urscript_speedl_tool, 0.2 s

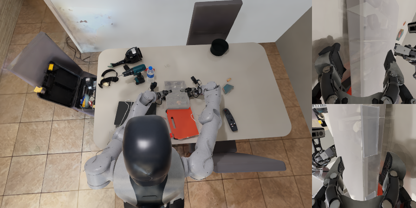R 220 1190 502, -79 60 13, 57 80 -18, 76. L 90 1185 493, 69 61 39, 57 -79 24, 77. Camera 1241, -1 95 32, 100 1 0

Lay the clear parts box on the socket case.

speedl(in_tool([-0.006, -0.024, 0.009, 0.00, 0.00, 0.01]), a=5) # right
rq_move(92) # right
speedl(in_tool([-0.009, 0.020, 0.013, -0.01, 0.00, 0.00]), a=5) # left
rq_move(92) # left
